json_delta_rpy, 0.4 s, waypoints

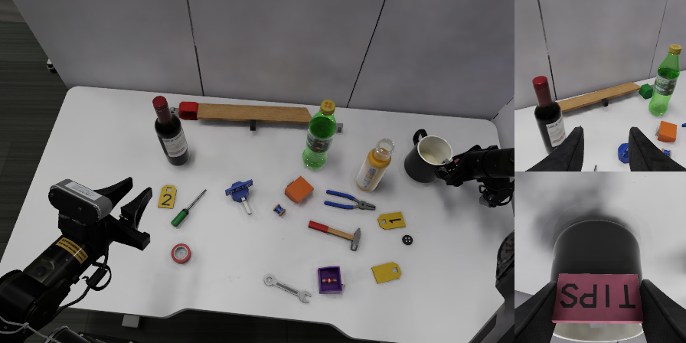R 495 -400 91, 37 31 -87, -63 78 1, 53. L 243 217 343, 88 -33 -33, -35 -94 0, 32. Camera -4 -7 938, 46 5 -89, 12 -99 0

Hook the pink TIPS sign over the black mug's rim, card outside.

{"right": {"position": {"x": 2.3, "y": -0.1, "z": -2.9}, "rotation": {"roll": -0.3, "pitch": -0.3, "yaw": 0.0}, "grip": 0.42}, "left": {"position": {"x": -0.2, "y": 0.1, "z": 0.3}, "rotation": {"roll": 0.1, "pitch": 0.1, "yaw": -0.3}, "grip": 0.33}}
